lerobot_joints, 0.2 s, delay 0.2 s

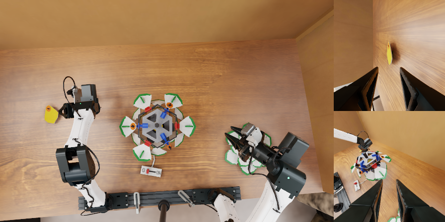R joints -31 79 88 -80 -58 -59, 285 -260 335, 60 63 -49, 68 -73 -11, 27. L joints 2 127 87 -41 -59 1, 418 420 70, 2 86 -51, 13 -50 -85, 45. Camera 271 -28 1115, 12 -2 -99, -4 -100 1
{"right_j1.pos": -30.6, "right_j2.pos": 78.7, "right_j3.pos": 88.1, "right_j4.pos": -80.0, "right_j5.pos": -57.7, "right_j6.pos": -59.5, "right_grip.pos": 28, "left_j1.pos": 2.4, "left_j2.pos": 127.4, "left_j3.pos": 86.8, "left_j4.pos": -41.4, "left_j5.pos": -58.5, "left_j6.pos": 1.4, "left_grip.pos": 46}

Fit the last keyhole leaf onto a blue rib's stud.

{"right_j1.pos": -30.6, "right_j2.pos": 78.7, "right_j3.pos": 88.1, "right_j4.pos": -80.0, "right_j5.pos": -57.7, "right_j6.pos": -59.5, "right_grip.pos": 27, "left_j1.pos": 2.7, "left_j2.pos": 128.5, "left_j3.pos": 86.8, "left_j4.pos": -41.8, "left_j5.pos": -61.3, "left_j6.pos": 1.7, "left_grip.pos": 47}
